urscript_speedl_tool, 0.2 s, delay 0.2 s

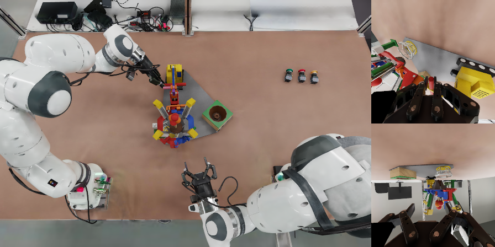R 38 878 144, -25 13 96, -97 -2 -25, 84. L -127 895 552, 56 76 -33, -6 44 90, 16. Camera 1058, 0 94 34, 100 0 0

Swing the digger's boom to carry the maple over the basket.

speedl(in_tool([0.000, 0.000, 0.000, 0.00, 0.00, 0.00]), a=5) # right
rq_move(0) # right
speedl(in_tool([0.003, 0.001, -0.003, 0.01, 0.01, 0.02]), a=5) # left
rq_move(255) # left
